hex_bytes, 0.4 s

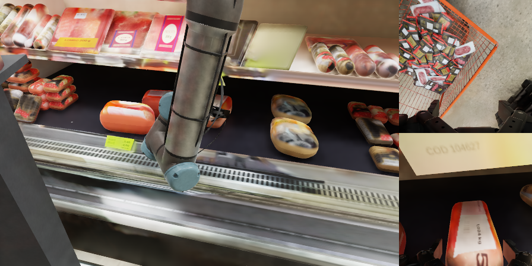R 50 451 821, 37 48 80, 91 0 -42, 88. L -641 -288 -279, -47 88 -8, 14 -2 -99, 87. Camera 508, 0 55 83, 100 0 0

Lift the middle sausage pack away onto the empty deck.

79180188D8237F57E7012800800800800800800017
